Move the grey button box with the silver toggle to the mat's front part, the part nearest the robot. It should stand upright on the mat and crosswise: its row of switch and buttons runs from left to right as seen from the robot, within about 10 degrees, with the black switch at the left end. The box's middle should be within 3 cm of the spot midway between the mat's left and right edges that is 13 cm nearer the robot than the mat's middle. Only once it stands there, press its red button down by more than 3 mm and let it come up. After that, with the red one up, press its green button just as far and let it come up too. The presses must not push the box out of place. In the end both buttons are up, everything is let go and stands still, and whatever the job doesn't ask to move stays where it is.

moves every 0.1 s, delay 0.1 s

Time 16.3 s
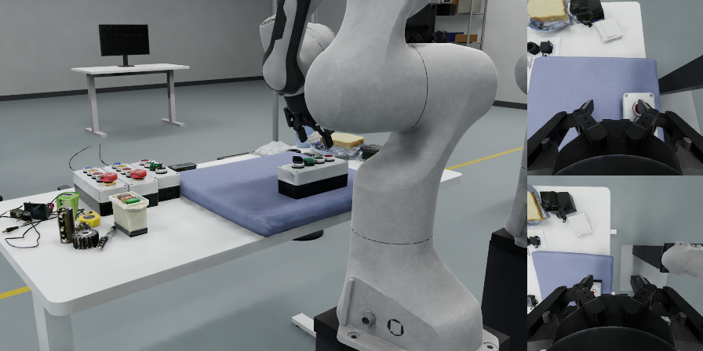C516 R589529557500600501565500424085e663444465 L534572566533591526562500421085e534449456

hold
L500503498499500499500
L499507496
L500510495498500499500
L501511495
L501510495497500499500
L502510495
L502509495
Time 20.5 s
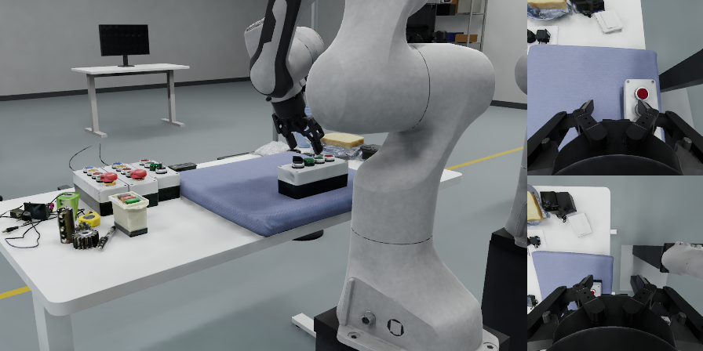C516 R589529557500600501565500424085e663444465 L527574561535591524562496422085e531449455

L501497496
L501499498
hold
L501502501
L500502502
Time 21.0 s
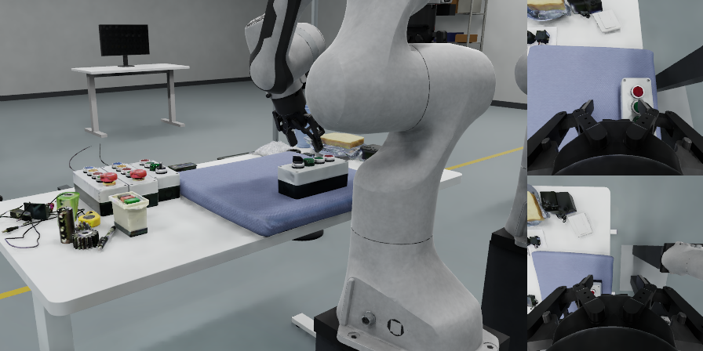C516 R589529557500600501565500424085e663444465 L527573559535591523561497421085e532448454

L499502502
L499502502
L499502502
L500502502
L500502502
L500502502
L500505502
L500508502498500500500
L500510501
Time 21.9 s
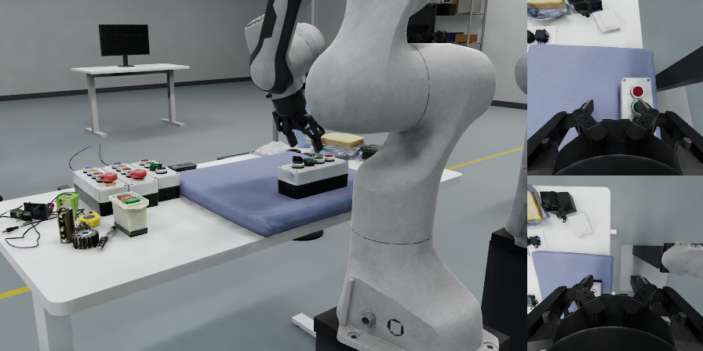C516 R589529557500600501565500424085e663444465 L527573559535591522561496421085e532448454

L501511501
L501508502
L501508502499499499500
L500508502
L500507502
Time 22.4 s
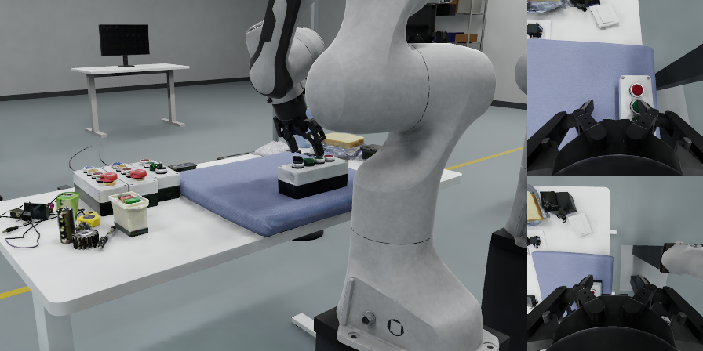C516 R589529557500600501565500424085e663444465 L527576558535591520562494421085e532449455

L500506503
L500505503
L500503504
L499503504
L499502504
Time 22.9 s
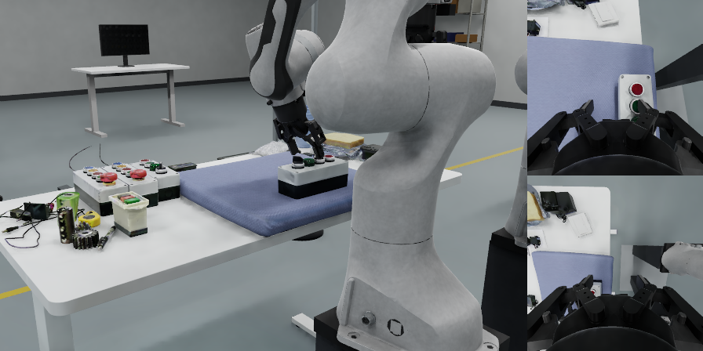C516 R589529557500600501565500424085e663444465 L528577557535591520562493421085e531449456

L499502504
L499502504
L499502504
L499501504
L499500504
L500499503
L500499502
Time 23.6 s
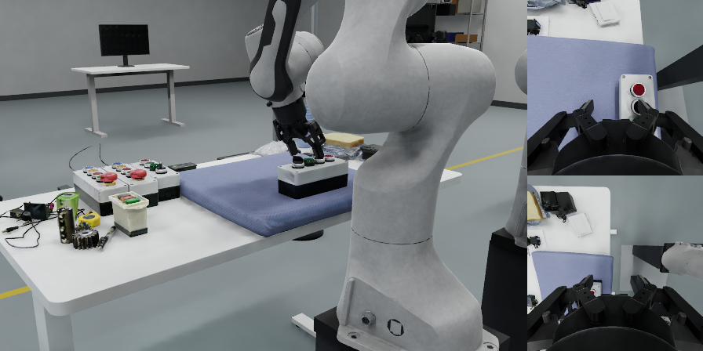C516 R589529557500600501565500424085e663444465 L527578558535591520562493422085e531449456

hold
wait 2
L501494499
L501488499
L496475496
L491464492
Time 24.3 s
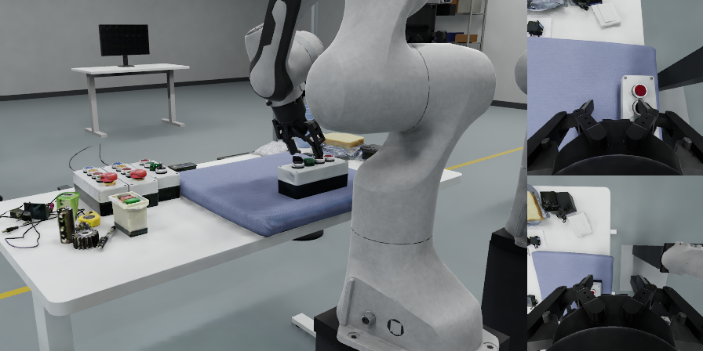C516 R589529557500600501565500424085e663444465 L527577559535591522562494422085e531449455

L486451486
L482443480497501499500
L481443477496501500500
L483448477496500500500
L490464479496500500500
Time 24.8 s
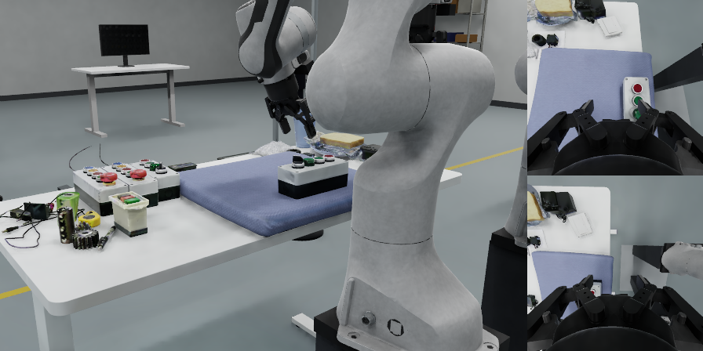C516 R589529557500600501565500424085e663444465 L521560559535591523562496421085e533445449

L496479482496500499500
L500491484495500499500
L501497485495500500500
L500498485495500500500
L500498486496500500500
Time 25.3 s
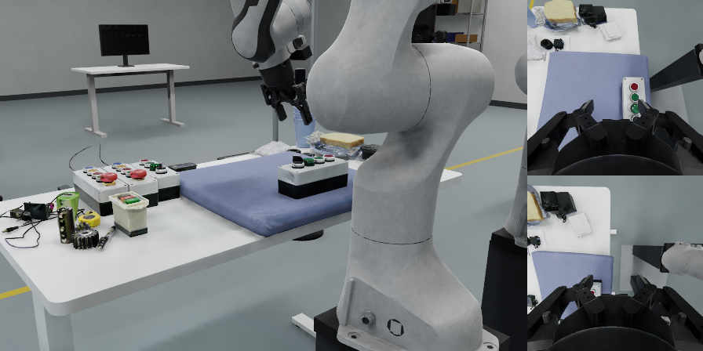C516 R589529557500600501565500424085e663444465 L520556557535591523562496421085e533443444

L500497487497500500500
L499496490
L500496493
L500497496
L501499498
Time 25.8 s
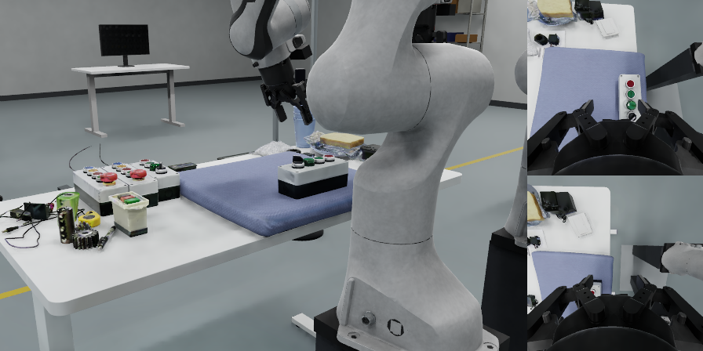C516 R589529557500600501565500424085e663444465 L520555554535591520562493422085e534442443

hold
hold
L500501502
L500501502
L500501502
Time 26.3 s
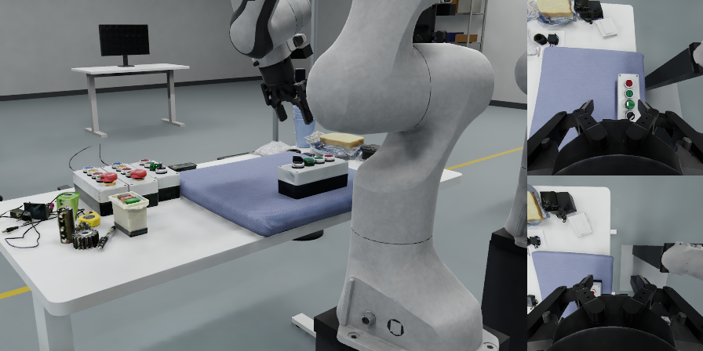C516 R589529557500600501565500424085e663444465 L520555553535591520562493422085e534442442

L500501502
L500501502
L500501502
L500501502
L500501502
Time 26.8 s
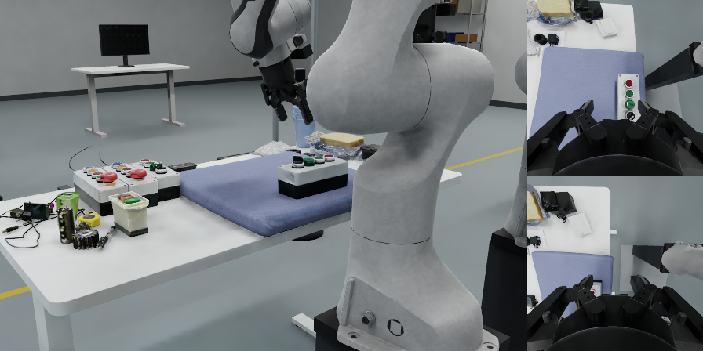C516 R589529557500600501565500424085e663444465 L520555553535591520562493422085e534442442

L500501502
L500501502
L500501502
L500501502
L500501502
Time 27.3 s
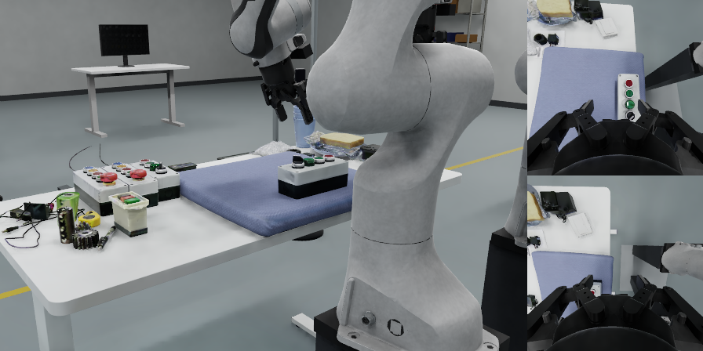C516 R589529557500600501565500424085e663444465 L520555553535591520562493422085e534442442

L500501502
L500501502
L500501502
L500501502
done
